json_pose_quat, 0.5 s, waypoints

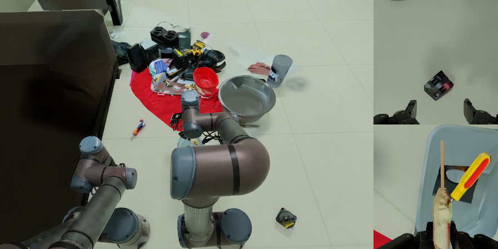R 454 -44 78, 0 0 -100, -65 76 0, 26. L 244 325 59, 0 0 -100, -15 99 0, 71. Camera -135 -47 1066, 56 2 -83, 1 -100 -2
{"right": {"position": [0.454, -0.044, 0.078], "rotation": [0.001, 0.348, -0.937, 0.000], "gripper": 0.026}, "left": {"position": [0.244, 0.325, 0.059], "rotation": [0.002, -0.073, 0.997, 0.001], "gripper": 0.071}}

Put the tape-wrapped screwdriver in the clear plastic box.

{"right": {"position": [0.452, -0.045, 0.041], "rotation": [0.000, 0.341, -0.940, -0.003], "gripper": 0.000}, "left": {"gripper": 0.072}}
